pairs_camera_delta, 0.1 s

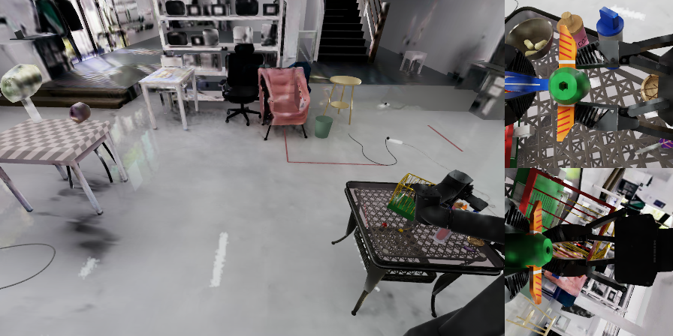R 1093 243 1240, -45 -56 70, 80 -59 4, 35. L 1064 205 1272, 36 55 76, -80 59 -4, 17. Camera 1055, 0 -81 -59

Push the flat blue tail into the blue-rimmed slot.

R: position x=+0 y=+0 z=+0 rotation rx=+0.1 ry=+0.0 rz=+0.0 grip=-35 | L: position x=+2 y=+2 z=-3 rotation rx=+0.1 ry=+0.1 rz=-0.1 grip=-17
